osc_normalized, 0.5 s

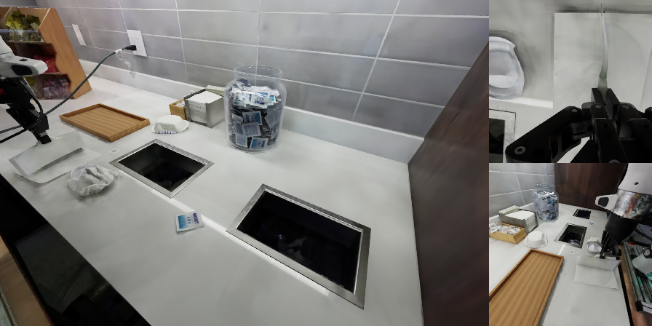R 312 177 99, -1 -1 -100, -20 98 -1, 9. Camera 231 -573 398, 66 43 -61, 56 -83 2

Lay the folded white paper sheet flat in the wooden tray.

[-0.001, 0.003, 0.000, -0.006, 0.001, -0.011, 0.24]
